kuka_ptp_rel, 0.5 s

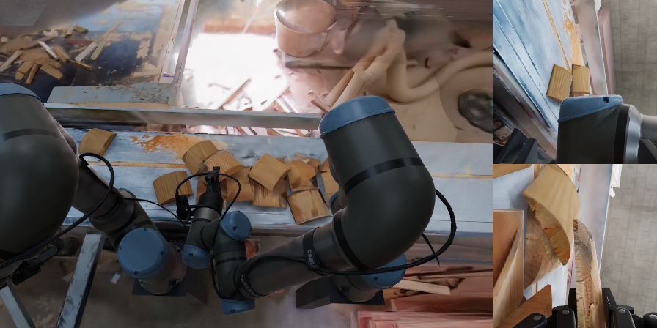R joints 13 -108 -124 -81 24 38, 287 146 204, 96 -4 -29, 29 11 95, 26. L joints 42 -93 -115 -129 82 86, 18 535 305, 73 -57 -37, 29 -23 93, 88. Camera -158 44 1037, 50 1 -86, 4 -100 1

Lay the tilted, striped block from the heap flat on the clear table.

R: PTP_REL {A1 -0.48, A2 3.04, A3 1.86, A4 -4.08, A5 -0.33, A6 -0.89}
R: GRIP(0.0)
